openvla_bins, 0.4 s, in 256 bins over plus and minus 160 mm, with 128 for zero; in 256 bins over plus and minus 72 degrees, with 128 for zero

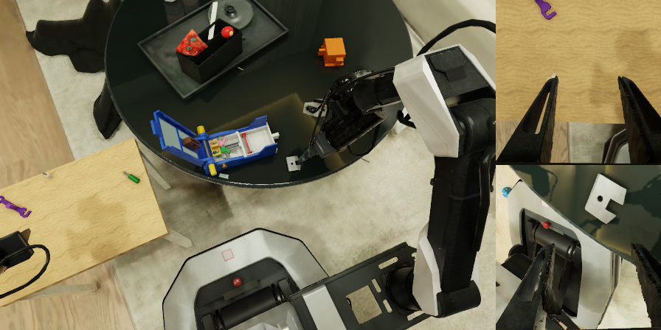R 152 -17 729, -53 50 69, 70 -19 68, 57. L -449 143 575, -25 -22 94, 90 -42 14, 48. Camera 742, 0 -34 -94

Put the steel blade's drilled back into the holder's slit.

135 126 135 159 88 104 147 128 128 128 128 128 128 125
